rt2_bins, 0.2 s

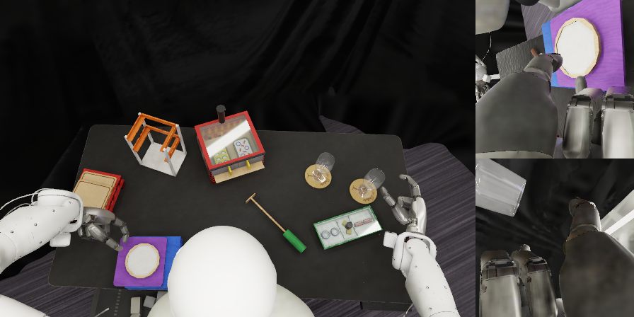R 500 -459 163, 79 61 -6, -57 78 26, 80, tips -59 -52 202, -58 -145 199, -28 -76 99, -8 -78 93, 10 -84 81. L 298 340 144, -62 -48 -61, 67 8 -74, 32, tips -44 80 199, -43 121 200, -19 77 101, 2 79 94, 20 86 84. Camera 63 -15 1165, 46 2 -89, 4 -100 -1

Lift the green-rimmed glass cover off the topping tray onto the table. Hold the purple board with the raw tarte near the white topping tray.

0 120 138 126 83 136 160 34 128 128 128 128 128 128 128 128 128 128 128 128 128 128 128 125 145 124 110 149 178 170 128 128 128 128 128 128 128 128 128 128 128 128 128 128 128
